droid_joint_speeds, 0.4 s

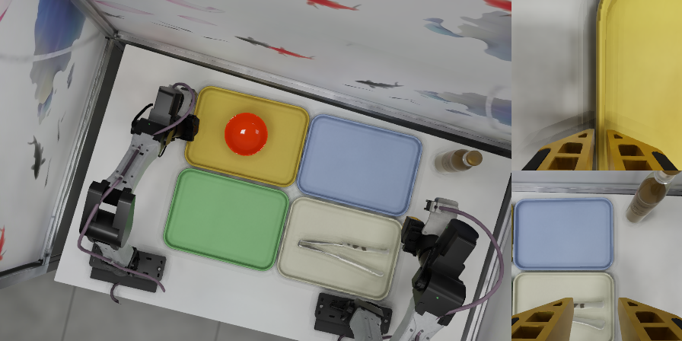R joints -13 76 98 -84 -6 -10, 269 -354 319, 47 1 -88, -2 -100 -2, 31. L joints -6 112 68 -29 15 -10, 401 228 23, 26 -28 -92, -1 -96 29, 8. Camera 255 1 1543, 4 2 -100, 22 -98 -1

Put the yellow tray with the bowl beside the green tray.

[0.00, 0.00, 0.00, 0.00, 0.00, 0.00, 0.66, 0.00, 0.00, 0.00, 0.00, 0.00, -0.01, 1.00]
